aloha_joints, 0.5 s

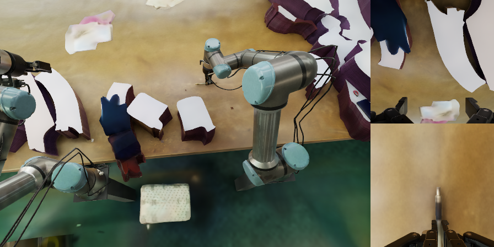R joints 104 -61 103 -132 -90 -75, 546 -190 17, 0 0 -100, -100 0 0, 9. L joints 72 -127 113 -104 -81 -16, 375 529 430, 49 0 -87, -1 100 0, 87. Camera -180 3 1058, 41 -3 -91, -9 -100 -1
[1.256, -2.211, 1.965, -1.817, -1.420, -0.287, 1.00, 1.823, -1.058, 1.794, -2.308, -1.573, -1.312, 0.10]

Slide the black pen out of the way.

[1.256, -2.211, 1.965, -1.817, -1.420, -0.287, 1.00, 1.867, -0.705, 1.155, -2.022, -1.572, -1.431, 0.00]
